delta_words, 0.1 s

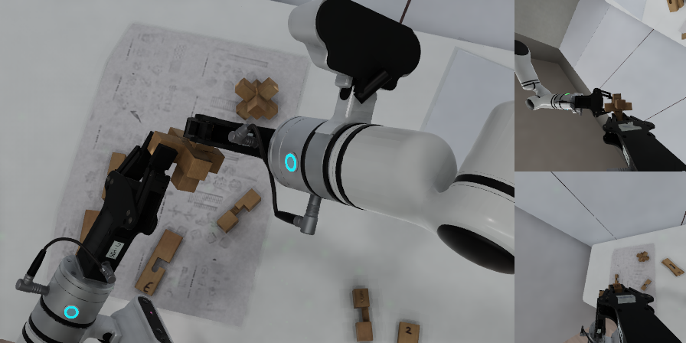R -48 594 220, -56 73 38, 79 61 0, 19. L -91 590 199, 51 -45 73, -41 62 67, 19. Camera 949, 0 96 29, 100 0 0

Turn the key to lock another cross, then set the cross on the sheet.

R right 3 down 3 tipaway 2 ccw 2 tipleft 5 close 19 L right 1 down 3 away 2 tipnear 2 cw 3 tipright 4 close 19
